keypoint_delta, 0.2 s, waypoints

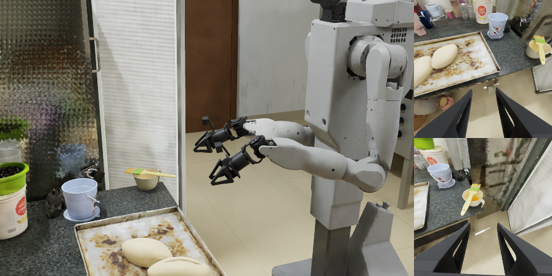R -42 736 1903, -88 47 10, 11 0 99, 52. L 23 735 1575, -81 58 -7, -8 1 100, 45. Base. Camera 909, 0 34 94, 100 0 0

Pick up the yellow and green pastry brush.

R499499501502502494502502503 L500500500500499503501499494 B508505500
